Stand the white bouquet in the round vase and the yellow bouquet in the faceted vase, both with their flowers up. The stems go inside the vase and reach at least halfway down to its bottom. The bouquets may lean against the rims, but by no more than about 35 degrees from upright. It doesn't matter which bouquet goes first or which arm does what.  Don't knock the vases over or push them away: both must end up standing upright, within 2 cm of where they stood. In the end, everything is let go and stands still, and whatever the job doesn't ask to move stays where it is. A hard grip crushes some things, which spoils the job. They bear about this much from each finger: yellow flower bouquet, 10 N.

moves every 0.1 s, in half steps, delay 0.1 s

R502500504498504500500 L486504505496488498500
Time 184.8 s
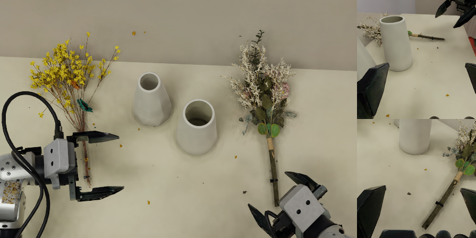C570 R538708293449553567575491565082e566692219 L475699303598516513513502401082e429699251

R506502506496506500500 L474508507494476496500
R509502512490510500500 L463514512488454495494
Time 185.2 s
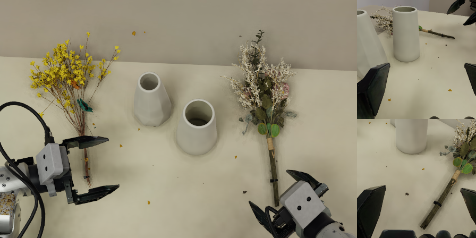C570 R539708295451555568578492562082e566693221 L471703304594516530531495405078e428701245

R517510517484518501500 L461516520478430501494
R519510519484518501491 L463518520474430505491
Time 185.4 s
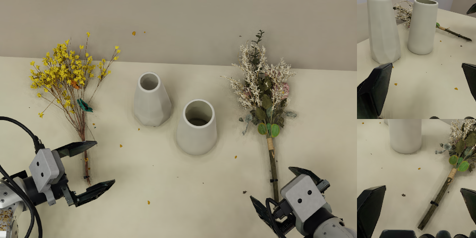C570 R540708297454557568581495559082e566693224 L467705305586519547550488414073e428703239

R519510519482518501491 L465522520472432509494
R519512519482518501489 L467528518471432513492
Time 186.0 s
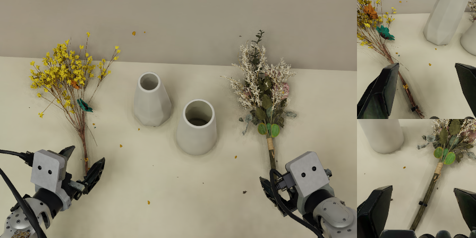C570 R544710303464566566589502546065e566692235 L459711311540541582591480465058e438709238

R517522525480518497493 L471540511469440524500e581514556
R513524523480516497492 L472536509475450523500
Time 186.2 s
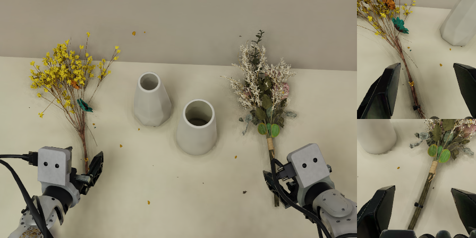C570 R545711306467570564591505542060e566692239 L457714313523549584597483484055e445712243

R511524521482516497495 L480530507479462519500
R511520518486512497500 L490522506485474515500
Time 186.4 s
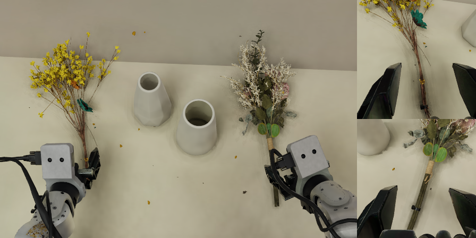C570 R546713308470573561592507538055e564692243 L454716314506556583599488501054e451712247

R509516514490510496500e499488520 L500516508488482511500
R508510508494506494500e504488510 L506510504494492506500
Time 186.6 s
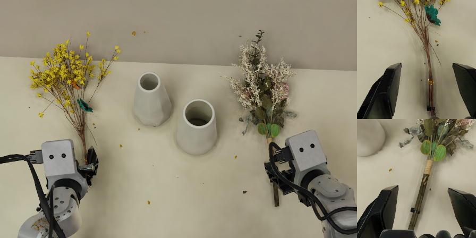C570 R546715309473576559594508534054e564692245 L452718314496559580599492510054e453712249

R498502504 L506504502496498504500
R496496506 L506500500
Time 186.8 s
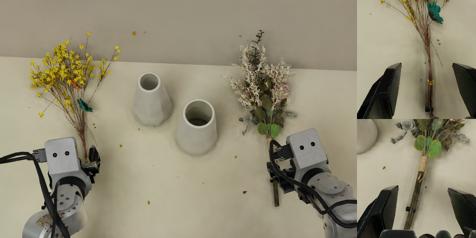C570 R547716309475578557594507532054e564691245 L452719315493561579599494513054e455712250

R500492506 L510500502
R500492506 L510498502
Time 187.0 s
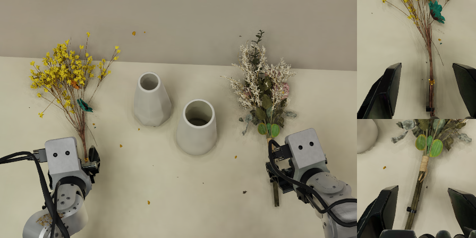C570 R547717309475578557594507532054e564691246 L452719314492561579599495514054e455712250

R500492506 L508498502
R500494504 L508498502
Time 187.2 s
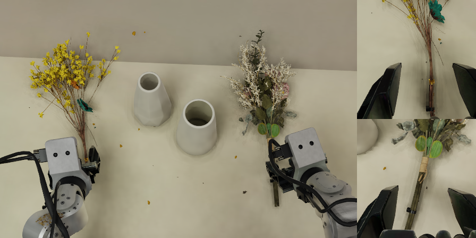C570 R547716309475578557594507532054e564691246 L452719314492561579599495514054e455712250

L506498500
hold
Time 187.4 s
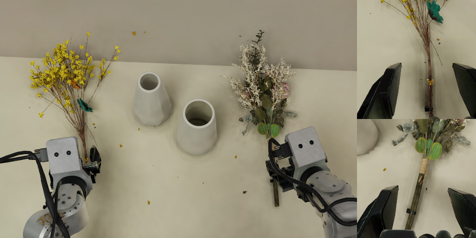C570 R547716310475578558594507532054e564691246 L453719315493561579599495513054e455712250

hold
hold
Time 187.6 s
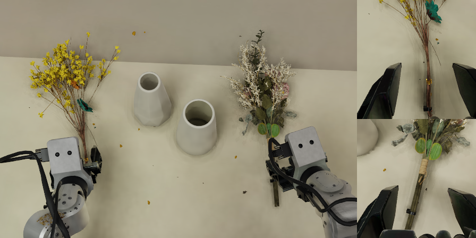C570 R547716310475578558594507532054e564690246 L453719315493561579599495512054e455712250

hold
R498506506498502500500 L500502510496498500500
R495514512496504498500 L501504518490498500500
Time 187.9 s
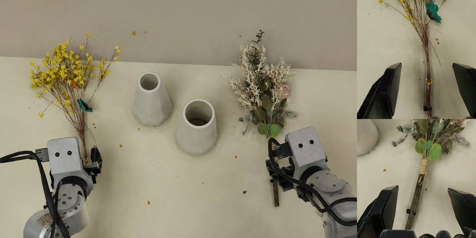C570 R547716310475578558594506532054e564690247 L453719315493561579599495513054e455711250

R493526520488510495494 L499516530476496497500
R493538524484512493494 L500526534464494496500
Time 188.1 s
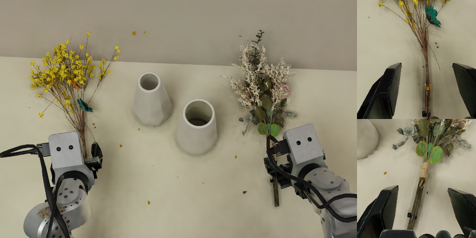C570 R546716312475578557595507531053e563691248 L453718317492563577599496513054e454710253

R497546526482514491491 L500536536458492492493
R499550522479514489494 L500544532454490492493
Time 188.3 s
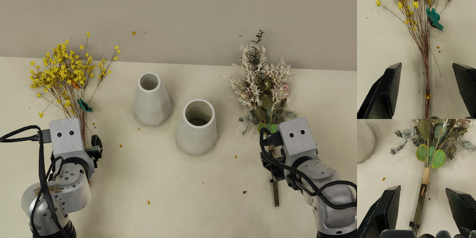C570 R544719314478581555596507528048e560691252 L453719321491570571599497515052e454707259

R499548520484512491494 L493550526458490494494
R499544518488508493500e489492521 L493552524464492496500
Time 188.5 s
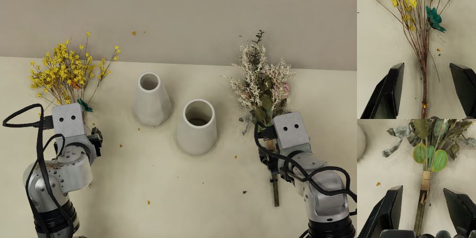C570 R544723316482584551597506524043e558691255 L453722324491579561598497518047e454703264

R503534514494504494500e500492508 L491544518478494499500e469474520
R494524510 L499532516490498498500e470484507
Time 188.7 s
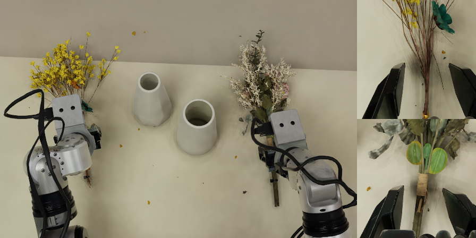C570 R545726318486586549598504521041e556691257 L452726326490584553598498521045e452699268

R492514506 L504516510
R494504504 L508508504
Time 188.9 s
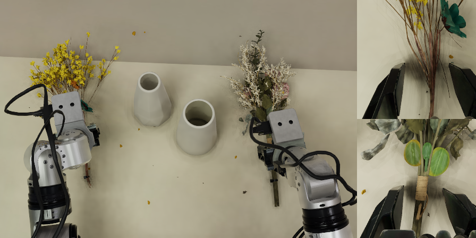C570 R545728318487587548598504520041e557690258 L451729327489586550598500521045e450698268

R494500504 L504502502
R494500502
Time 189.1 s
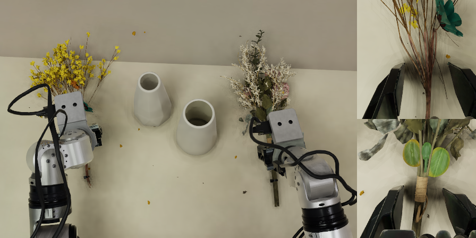C570 R545729319487587548598504520041e557690258 L452729327490586550598499521045e449698268

R494500502
R494500502
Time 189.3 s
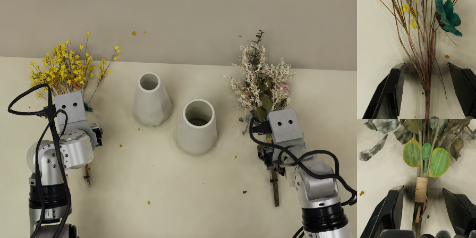C570 R545729319487587548598504520041e556690258 L452729327490586550598499521045e449698268

R494500502
hold
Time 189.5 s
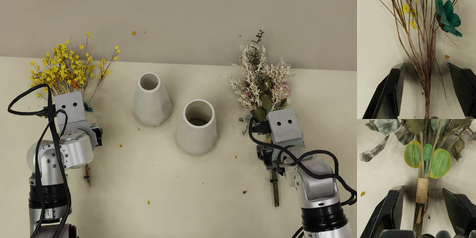C570 R544729319486587548598504521041e556690258 L452729327490586550598499521045e449698268

hold
hold
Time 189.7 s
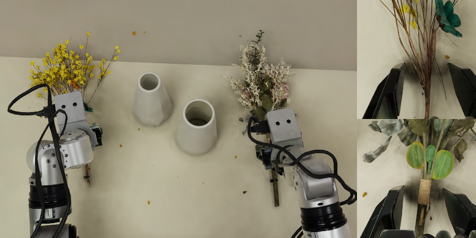C570 R544728319486587548598504521041e556690258 L452729327491586550598498521045e449698268

hold
R500500500500500500460 L500500500500498500466
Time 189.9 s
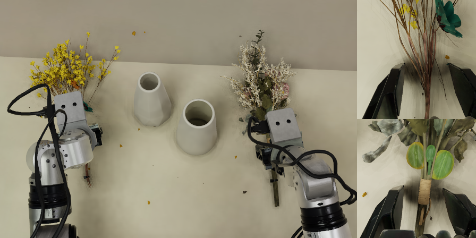C570 R544729319486587548598504521041e556690258 L452729327491586551598498521045e449698268

R500500500500500500460 L500500500500498502466
R500500500500500500473 L502500500500500500478
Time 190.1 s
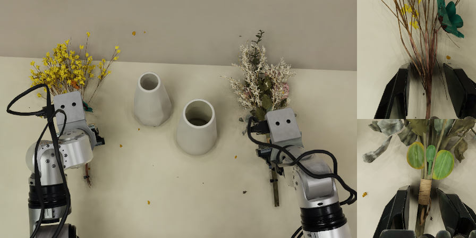C570 R544729319486587548598504521021e556690258 L452729327490586550598498522024e449698268

R500498500500500500488
R500500500500500500489
